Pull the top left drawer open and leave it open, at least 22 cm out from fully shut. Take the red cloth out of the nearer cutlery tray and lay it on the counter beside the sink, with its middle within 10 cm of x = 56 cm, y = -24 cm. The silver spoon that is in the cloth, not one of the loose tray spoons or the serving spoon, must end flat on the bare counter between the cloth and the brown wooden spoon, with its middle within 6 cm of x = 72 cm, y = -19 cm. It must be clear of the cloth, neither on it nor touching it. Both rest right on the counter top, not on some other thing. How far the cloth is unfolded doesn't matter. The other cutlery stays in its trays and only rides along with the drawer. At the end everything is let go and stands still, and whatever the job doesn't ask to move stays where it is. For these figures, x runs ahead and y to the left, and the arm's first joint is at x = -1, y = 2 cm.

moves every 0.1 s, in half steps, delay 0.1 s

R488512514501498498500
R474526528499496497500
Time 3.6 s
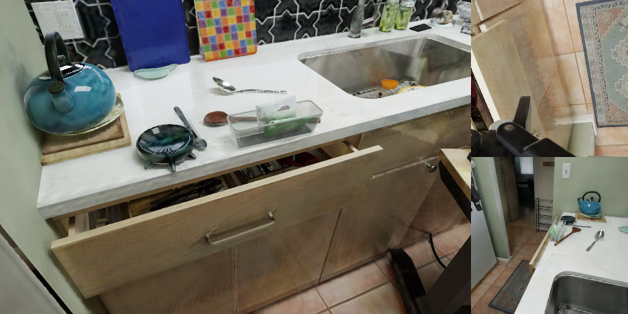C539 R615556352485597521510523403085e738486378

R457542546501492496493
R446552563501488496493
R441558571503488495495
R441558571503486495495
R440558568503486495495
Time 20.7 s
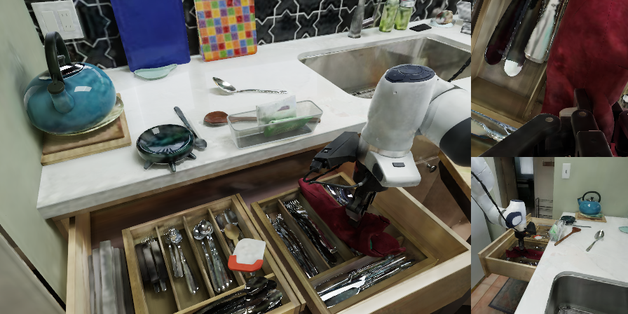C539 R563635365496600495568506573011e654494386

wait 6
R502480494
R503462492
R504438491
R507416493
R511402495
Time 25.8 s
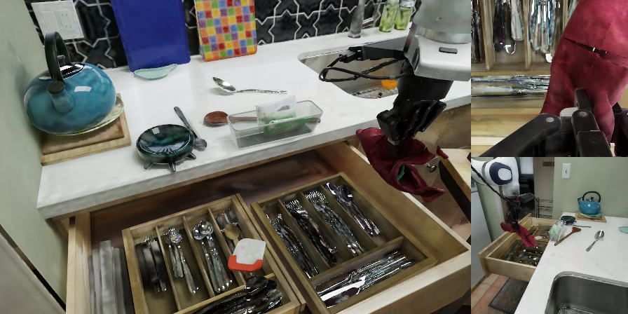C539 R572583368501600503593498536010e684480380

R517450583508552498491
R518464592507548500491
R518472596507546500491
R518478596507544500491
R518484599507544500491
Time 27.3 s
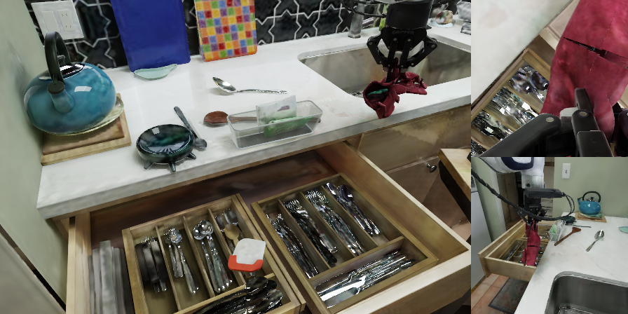C539 R585571416510599503589492456010e691478384

R505530607512558489491
R503534608513558487491
R501536607513560487491
R499536603513560487491
R489538596512558489491
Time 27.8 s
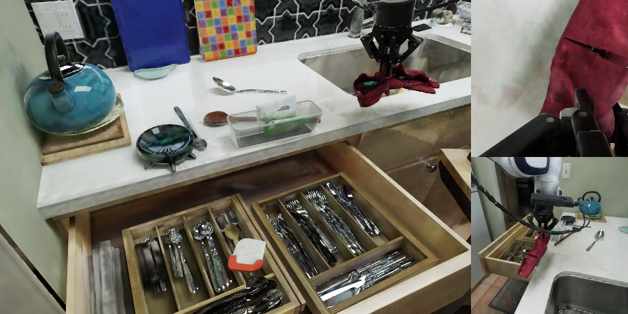C539 R589575432517599501568489428010e686480389

R480540590512556489491
R458546578511548495491
R437554566510540499491
R415556551508532506491
R400560541508528513491
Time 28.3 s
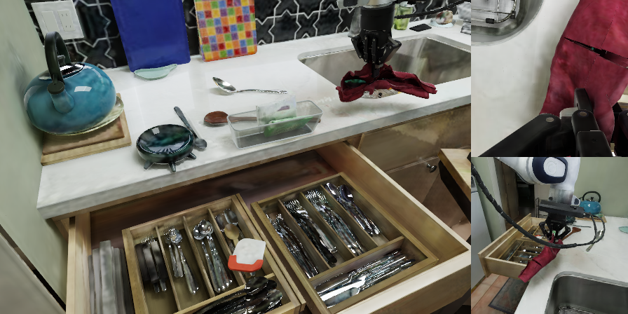C539 R585581444519598497545489411010e677483395

R393558534507524514491
R398554530506518516491
R401548525506514516491
R409542521506510516491
R418538518506508513491
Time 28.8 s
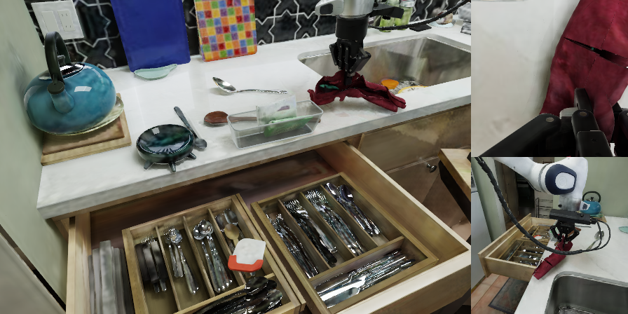C539 R570588448509600497538494408010e668487400

R432532515505508511491
R441530513504508508491
R448528513506508506491
R452528514506508506491
R459526511504508505491
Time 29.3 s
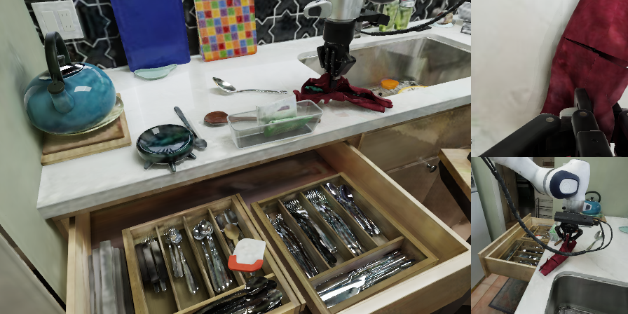C539 R562591449504600498538496407010e664490402

R462526510504508505491
R462526510504506505491
R462526510505506503491
R460528509505506503491
R464526510505506503491
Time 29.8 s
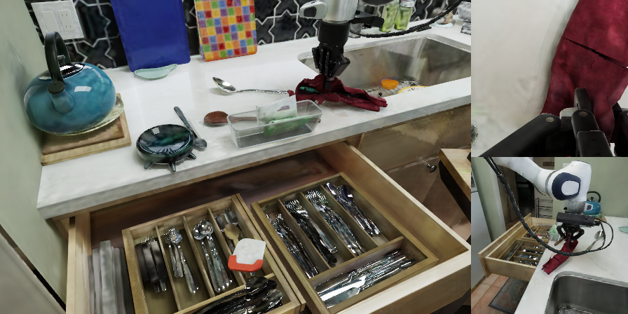C539 R558591450502600498538497407010e662491403

R470526509505508503540
R474524509505508503540
R480522508505508503540
R481522507504506501540
R483522508504506501540
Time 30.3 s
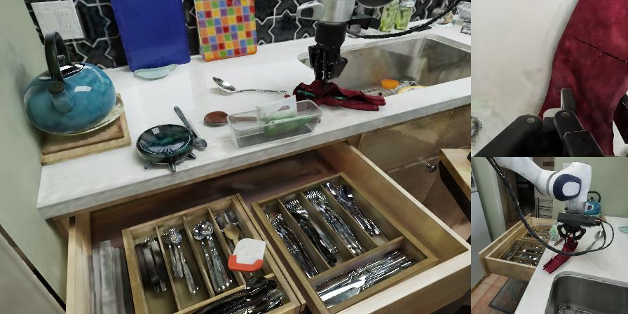C539 R556592450501600498538498407034e661492403

R483522508504506501540
R484522506504506501538
R484524506504506501529
R484524506504506501521
R484524506504506501512
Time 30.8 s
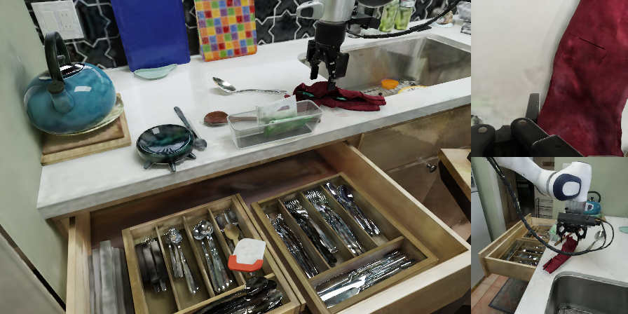C539 R556592450501600498538498407078e661492403

R486524507504506501500
R486524507504506501500
R486522507504506501500
R487518508504506501500
R490516508504506501500
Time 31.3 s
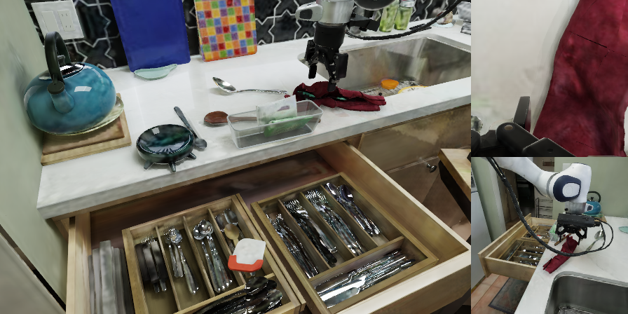C539 R555593450500600498537498407085e661492403

R490514508504504501500
R490514508
R490514508
R490514508
R490514508
R493514507
R496510507
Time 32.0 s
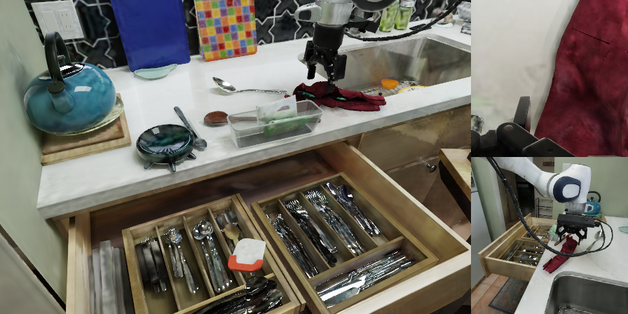C539 R554594450500600499536499407085e660492404

R499506509
R501500510
R503500509
R503500509
R503500507
R503500507
R503500507
R504500508
R503500509
R504500508
R503500507
R503500507
R503500507
R531490504504506498500
R559482501504510498500
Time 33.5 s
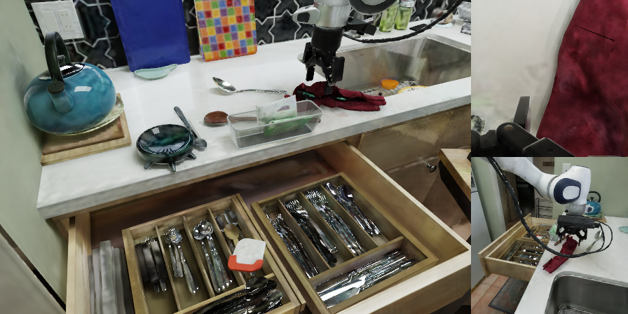C539 R554595450499600499535499406085e660493404

R582474497501512498500
R601470493501520498500
R610468487502528501500
R614472485502534501490
R615478483499536502490
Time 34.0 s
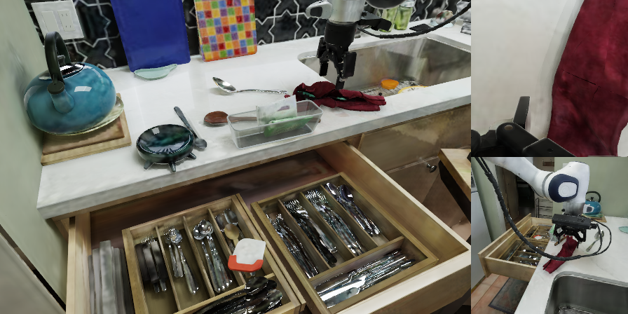C539 R564592452501600500523500403084e666488401

R593486483499528502493
R583490483499526502496
R574492482499524502495
R570492485499524502495
R561492488499518504500
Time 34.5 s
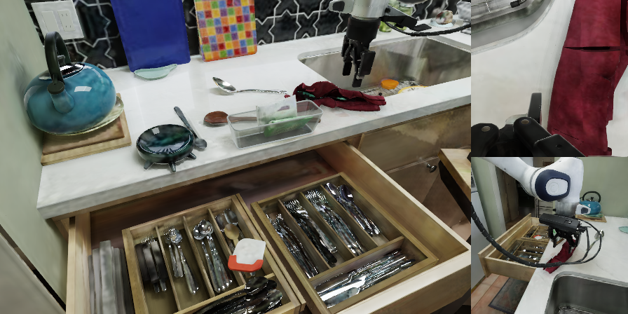C539 R577590451502600500505500400071e676483397

R554492488499516504500
R549492487499514504500
R545492487498512503500
R542492487499512502500
R539494488499512502500
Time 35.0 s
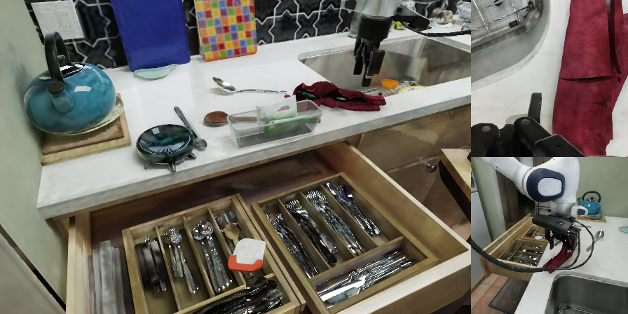C539 R583589451501600500496501400071e681481395

R538494490499512502500
R536494490499510502500
R530494491498506503500
R526494491
R521494490
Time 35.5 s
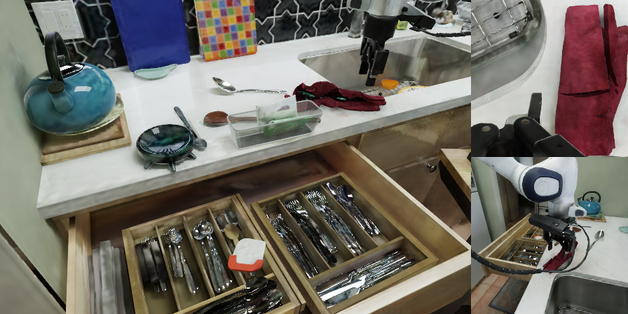C539 R587589450502600500491500400071e683481394

R519496489
R517496489
R517496489
R517496489
R517496489
R517494489
R514494490
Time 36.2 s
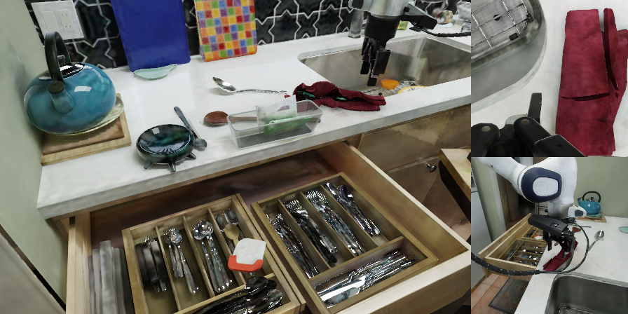C539 R588589450501600500490500400071e684480393

R510494492
R504496493
R504500493
R502500494
R502500494
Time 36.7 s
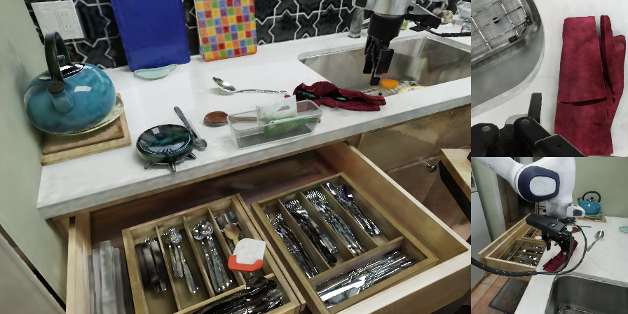C539 R589588450501600500490500401071e685480392

R502498494
R502498494
R502498494
R502498494
R502498494
R502498497
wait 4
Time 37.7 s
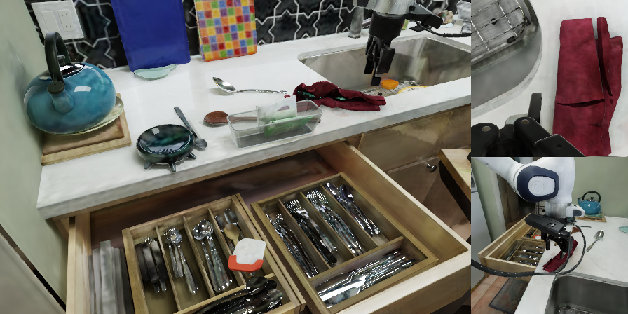C539 R589588449500600499489500401071e686480392

hold
R517518497500492500500
R532536495500486500500
R545550494500482500500
R548552493500482500500
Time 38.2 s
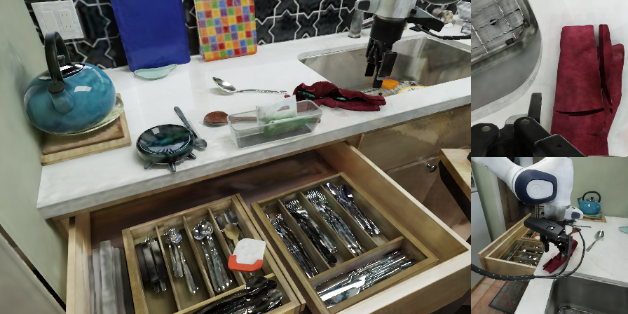C539 R591591449500600499493500400071e687480392

R535536494500486500500
R527528496502490501500
R518524498502492501500
R513516499502494501500
R511518502
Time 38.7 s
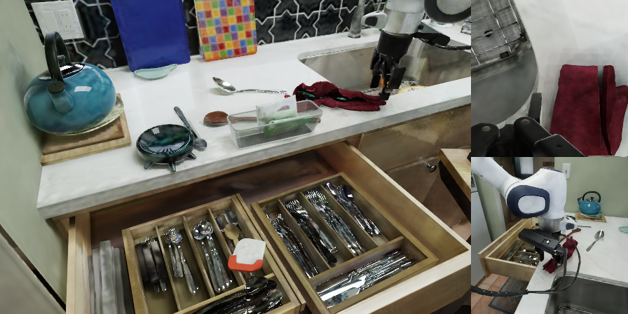C539 R597599448500600500500500400071e688479391

R508516503
R507518504
R504512505
R503514507
R500516507
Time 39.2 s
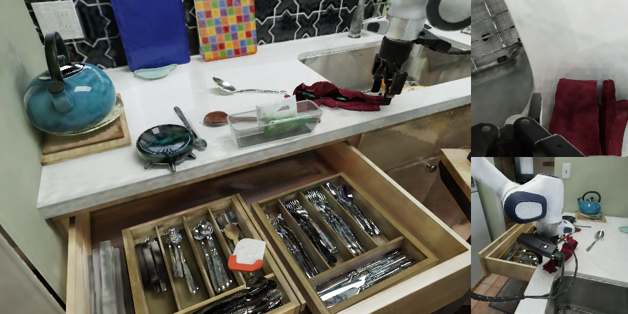C539 R598602447500600500501500400071e688479391

R500520507
R500520507
R497516508498498499460
R496512509498498499460
R494508508498498499460
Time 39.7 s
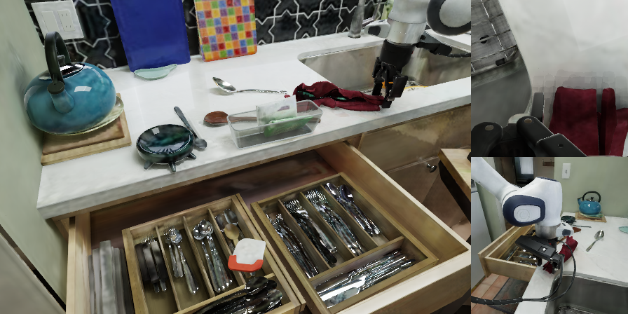C539 R599604447500600500501500400063e688479391

R493508510498498499460
R494508508498498499460
R497512505499498497461
R498512503499498497470
R498512503499498497472
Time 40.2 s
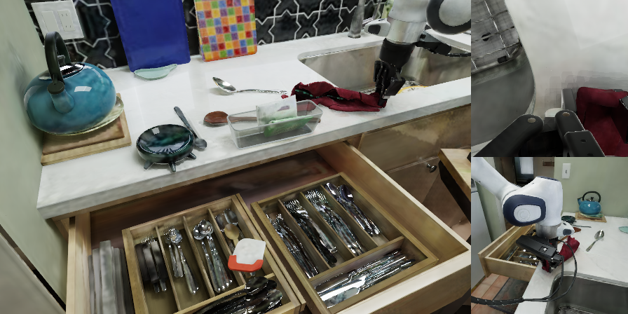C539 R599603447499600500501500400028e688479391

R497512505499498497472
R497512505499498497473
R497512505
R497512505
R497512505
R497512505
R497510505
R498510503
R498510503
R499510502
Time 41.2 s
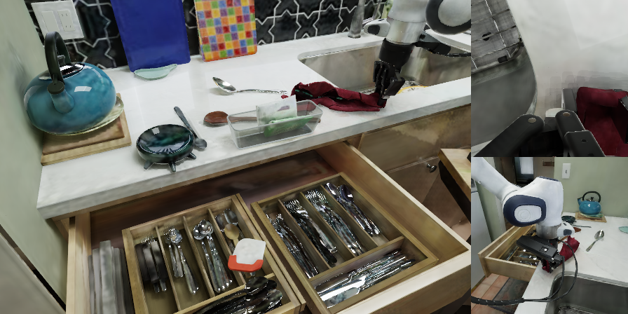C539 R599603448499600500502500400028e688479392

R499510502
R499510502
R499510502
R499510502
R499510502
R499510502
R499510502
R499510502
R499510502
R497488501
R494464501
R487426501
R481390499
R477376499
R478376497
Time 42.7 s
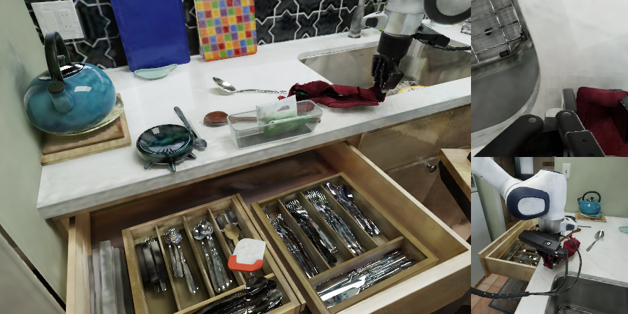C539 R596597448500600500502500400028e688479391

R483396496
R486416496
R487430494
R487436494
R484438494
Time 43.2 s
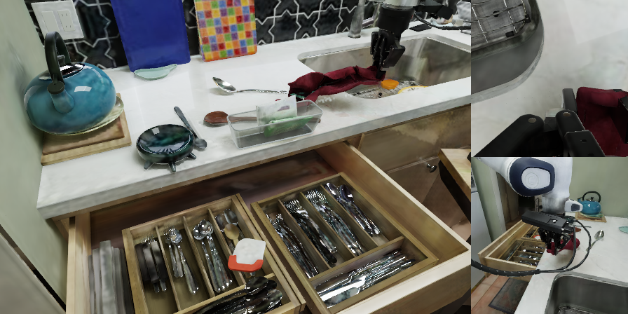C539 R592583449499600500504500400028e690479390

R482438495501506498490
R480438494499506497490
R477440494499506497490
R473442494501508496490
R470444494501508496490
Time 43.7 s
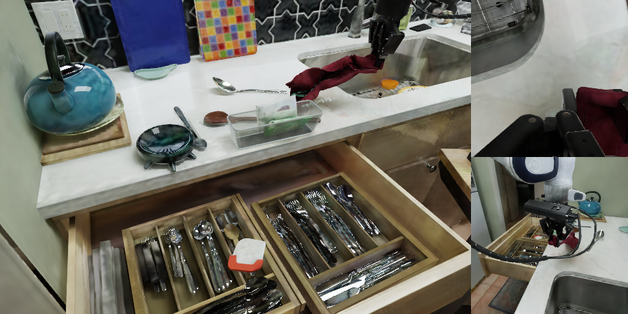C539 R588575448499600500505500400028e690479390

R467448495501508496490
R466448497502506497490
R466452497502506497490
R469454496502506497490
R471456497501508496490
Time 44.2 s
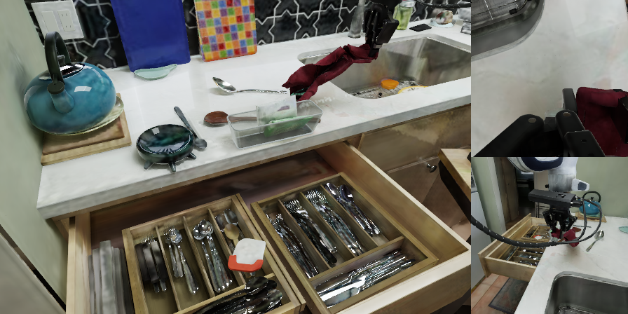C539 R583568448499600500505500400028e687479391

R471456497501508496490
R471456497501508496490
R471458497502508497490
R469458496502508497490
R472458496502508497490
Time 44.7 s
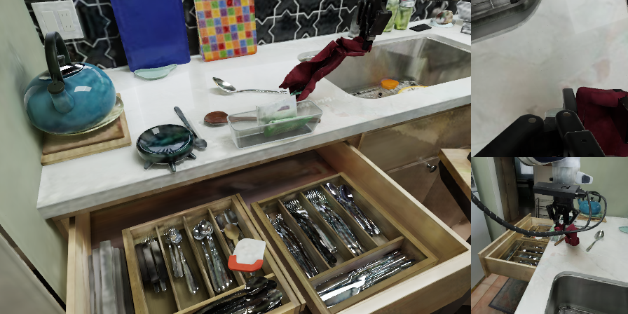C539 R577563448499600499505499400028e684480392

R481464497501506496490
R488472497501506496490
R494478498502508497490
R499480497502508497490
R501480496502508497490
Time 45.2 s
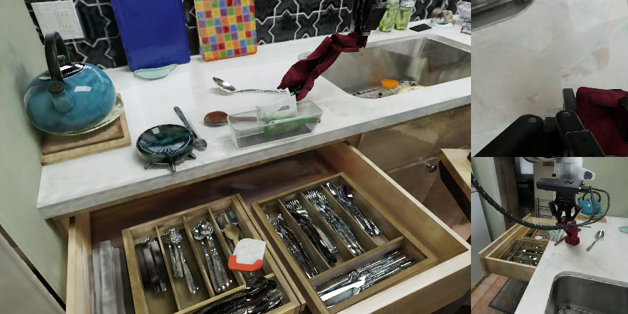C539 R574561448499600499505499400028e681481393

R501480496502506497490
R501480496502506497490
R503480495502506497490
R503480495502506497490
R503480495502506497490
R503480495502506497490
R503480495502506497490
R502482497502506497490
R503486499
R503492502
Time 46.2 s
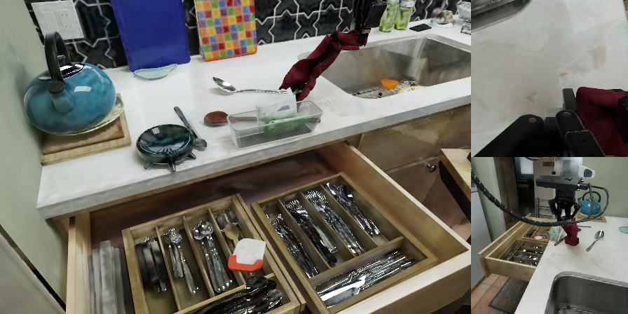C539 R574559447500600499503499400028e681481393

R505498503
R504500505
R503500502
hold
hold
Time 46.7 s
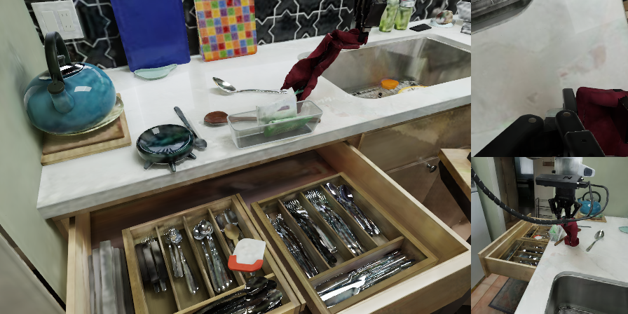C539 R574559447500600499502499400028e681481393

hold
hold
hold
hold
hold
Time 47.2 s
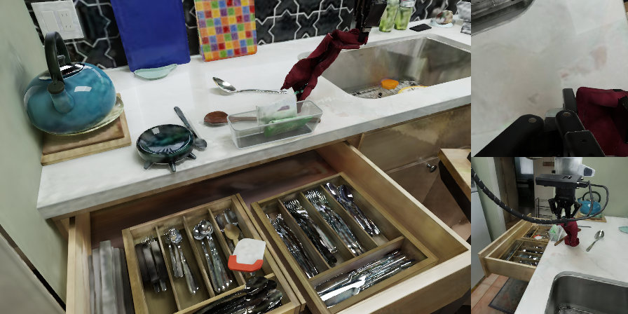C539 R574559447501600500502500400028e681481393

R492494502
R481488499
R471482500
R466482501
R463484502
